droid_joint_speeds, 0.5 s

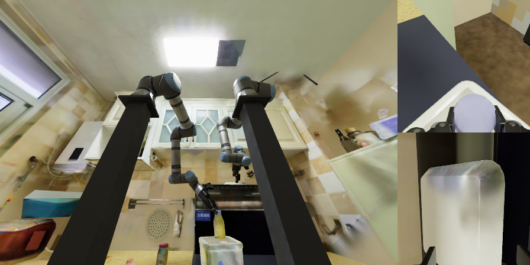R joints -79 -171 -107 57 82 96, 656 -354 524, 76 0 -65, -65 0 -76, 87. L joints -105 -189 -63 -35 48 115, 471 -146 282, -39 -59 -70, -84 55 0, 43. Camera -459 -25 305, 83 1 55, 0 -100 0

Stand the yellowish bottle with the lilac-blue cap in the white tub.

[0.00, 0.00, 0.00, 0.00, 0.00, 0.00, 0.00, -0.04, -0.15, 0.18, 0.00, -0.01, -0.05, 0.97]
